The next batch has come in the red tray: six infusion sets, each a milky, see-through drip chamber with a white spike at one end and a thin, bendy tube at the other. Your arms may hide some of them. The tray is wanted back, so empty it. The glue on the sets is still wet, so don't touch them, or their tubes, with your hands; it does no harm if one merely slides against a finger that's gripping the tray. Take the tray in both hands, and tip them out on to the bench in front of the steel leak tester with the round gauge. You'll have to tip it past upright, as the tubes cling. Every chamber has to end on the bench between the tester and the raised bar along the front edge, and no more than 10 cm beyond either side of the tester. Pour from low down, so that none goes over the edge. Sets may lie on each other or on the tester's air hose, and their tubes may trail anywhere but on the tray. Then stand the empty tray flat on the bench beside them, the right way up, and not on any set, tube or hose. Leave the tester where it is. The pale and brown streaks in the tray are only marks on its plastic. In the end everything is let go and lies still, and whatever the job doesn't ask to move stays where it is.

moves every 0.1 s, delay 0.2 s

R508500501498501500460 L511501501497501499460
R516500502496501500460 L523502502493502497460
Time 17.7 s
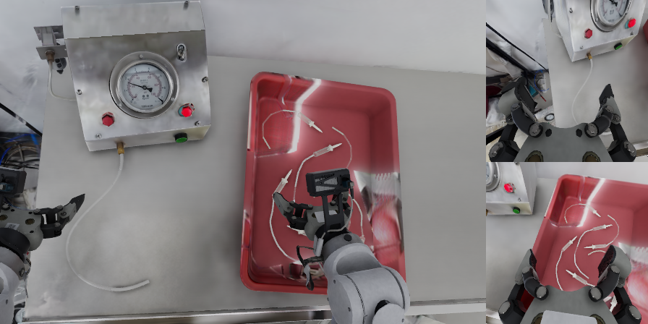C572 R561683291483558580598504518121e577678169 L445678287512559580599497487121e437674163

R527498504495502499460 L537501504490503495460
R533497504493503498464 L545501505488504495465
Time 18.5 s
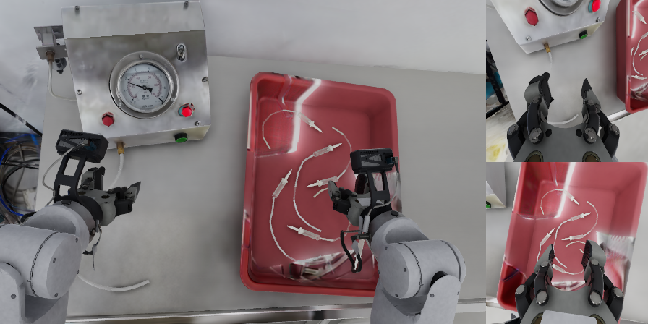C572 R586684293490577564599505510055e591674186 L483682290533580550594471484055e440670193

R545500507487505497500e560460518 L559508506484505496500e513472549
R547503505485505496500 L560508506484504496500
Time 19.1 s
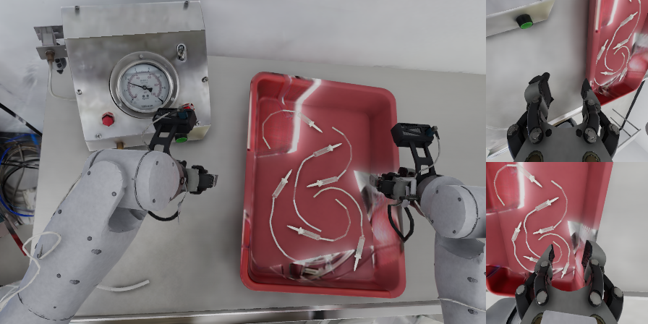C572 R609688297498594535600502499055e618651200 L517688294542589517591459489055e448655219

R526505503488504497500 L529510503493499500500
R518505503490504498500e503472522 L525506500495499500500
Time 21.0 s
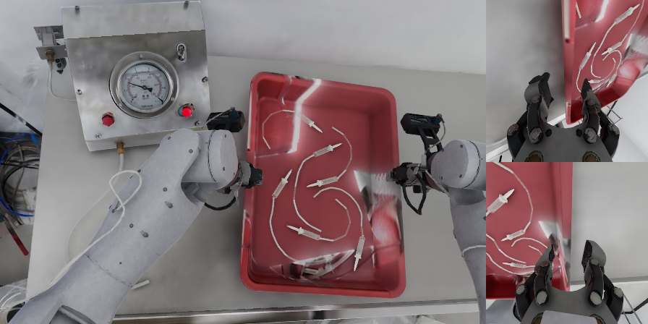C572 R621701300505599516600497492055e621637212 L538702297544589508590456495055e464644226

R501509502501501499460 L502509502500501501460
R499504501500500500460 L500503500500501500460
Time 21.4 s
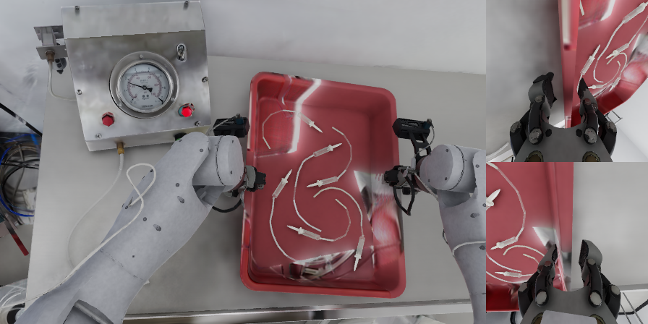C572 R621705301505599516600496492024e620637213 L540706297545589507589455495023e466641226

R502500500500500499486 L498501500500500501491
R503500500500500499487 L497502501
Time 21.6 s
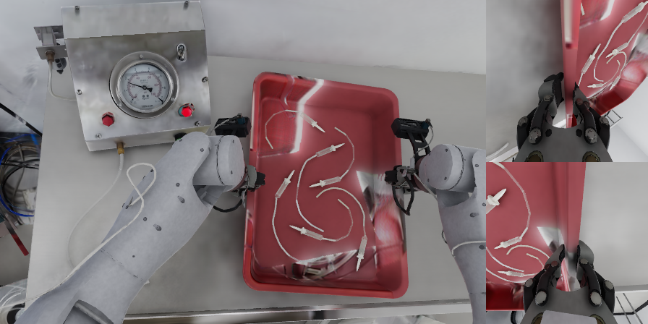C572 R621705301505599516600497492014e620637213 L541705296545589507589455494006e466641226

R503500500500500499487 L497502501
R503500500 L497502501
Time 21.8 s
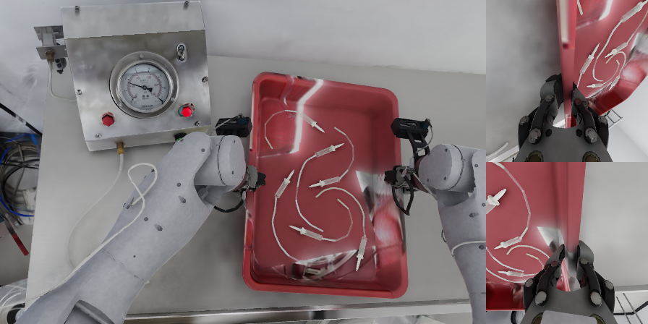C572 R621705301505599516600496492014e620637213 L541705296545589507589455494003e466641226

R503500500 L497502501
R503500500 L497502501
R503500499 L497502501
R503500499 L497502501
R503500499 L497502501
R503500500 L497502501
R503500500 L497502501
R503500499 L497502501
R503500499 L497502501
R503500499 L497502501
R503500499 L497502501
R503500499 L497502501
R503500499 L497502501
R502492500502500499490 L497494501502499500498
R502484501504500499490 L497487502504499500498
R502471502508501499490 L497474503507500499498
R501463501510501499490 L496466504510500499498
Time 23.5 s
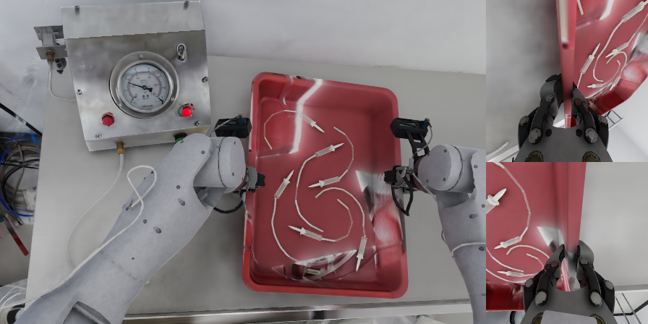C572 R620703301505598518600496493014e621637211 L540704296545589509589456494003e464643226

R496453501513500498490 L490458503514500498498
R490448501515500498490e521478474 L485453501516499498498
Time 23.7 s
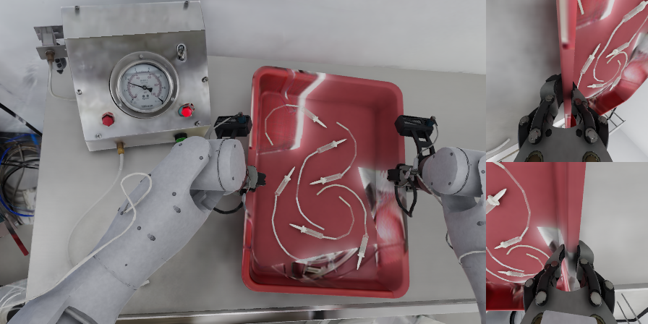C572 R619696301506597525600496492014e624635208 L540697296545588514589456491003e460646225

R480448501516499498490e518478475 L475454500517499498498e457512497
R474451500516498498490 L469456499517499498498e454510495
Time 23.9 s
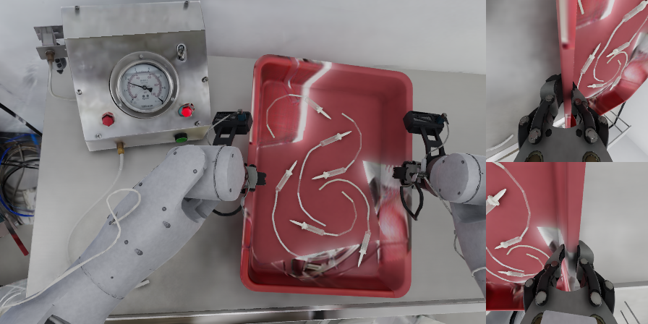C572 R616687302506594535600497492014e628631203 L537689296545586524589457487003e454649224

R464459502515498498490 L459463501516498498498
R459465503514498499490 L454469501514498498498
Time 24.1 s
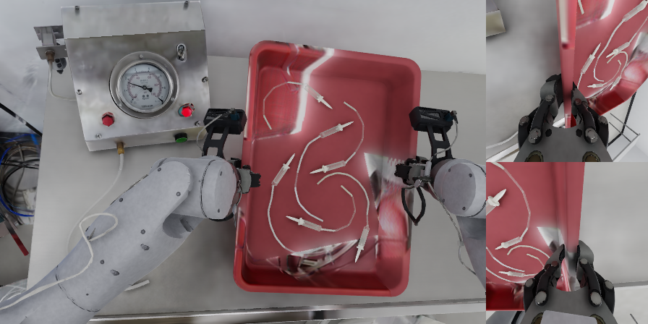C572 R610677302506589545600497493014e631628200 L531680296545583534589458483003e445651222

R453473505512498499490 L448475502512498499498
R451476507511498499490 L447478504511497499498
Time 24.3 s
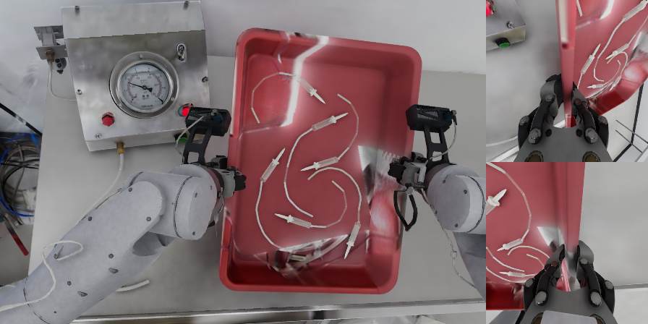C572 R601671302505585553600497495014e631628199 L522675295545579542589459480003e436653220

R448481510510498499490 L444482506511497499498
R447483511509498499490 L443485507510497499498
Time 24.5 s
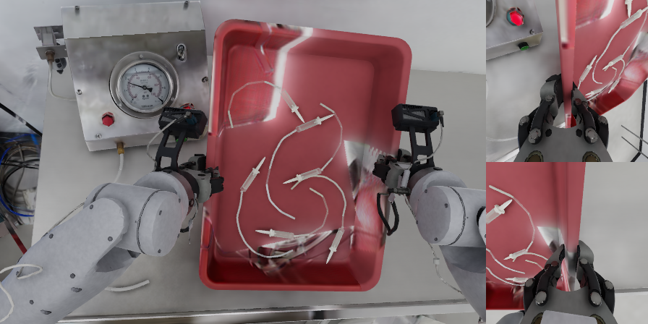C572 R591667302505580559600497496014e630629201 L512671295545576548589461479003e428655216

R446486512509498500490 L441488508509497499498
R445487512509498501490 L441488509509497499498
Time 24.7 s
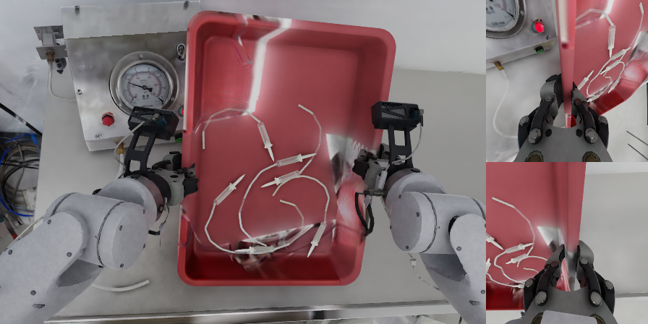C572 R580664303504577564600497497015e627632205 L501669295544572553590462477003e420655210

R444489512509498501490 L440490509509496500498
R444489513510498500490e469520529 L440491510510496500498e473503466
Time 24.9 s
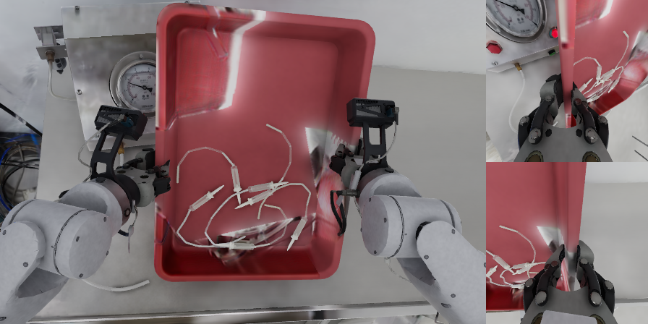C572 R569662305503573568600497499015e623634210 L490668296544569558590463476003e413656205

R444490512511499500490e466521527 L439492510511497500498e476503463
R443491511511499501490 L439493509511497500498
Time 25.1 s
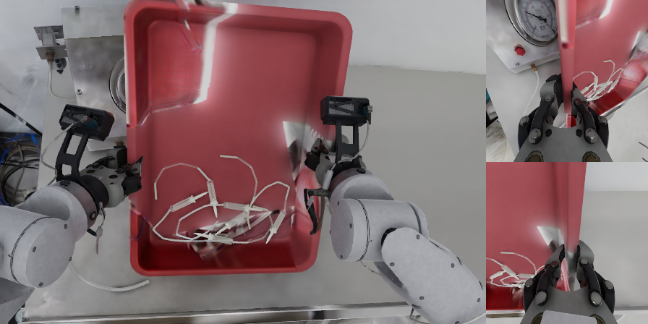C572 R558660307502568573600497500015e617638216 L479666297543565563590465475003e407656198

R445490508513498501490 L441492507513496500498
R446487506516498501490 L442490505516496500498
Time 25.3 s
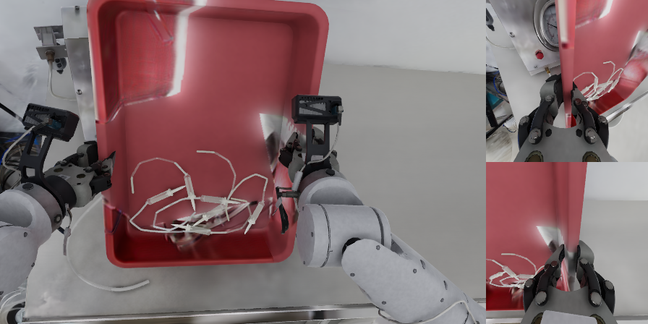C572 R546659308502562578600497500015e610642220 L467666298542560568590467473003e403656190

R460490499515499502490 L456491500516497500498
R474491494514500503490e475533486 L469491497515498500498
